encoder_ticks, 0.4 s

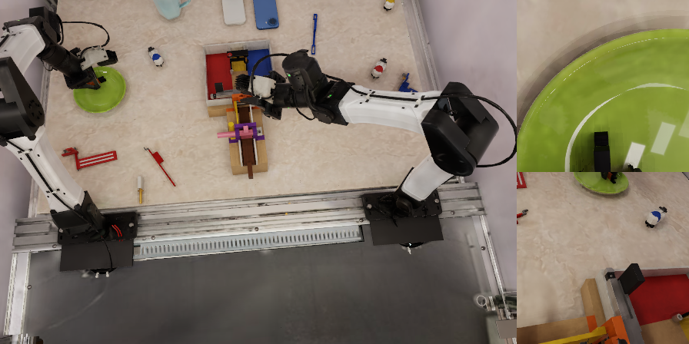R joints 48 95 55 11 -19 -26, 274 -11 145, 30 83 -47, 95 -21 23, 17. L joints 8 125 95 -57 12 78, 425 427 22, 7 -19 -98, -94 -33 0, 29. Camera -143 -11 912, 28 -2 -96, -8 -100 0
2598,3134,2671,2170,1830,1751,17,2139,3466,3127,1396,2182,2940,29

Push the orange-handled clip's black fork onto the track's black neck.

2598,3134,2671,2170,1830,1751,17,2140,3465,3128,1395,2175,2940,30
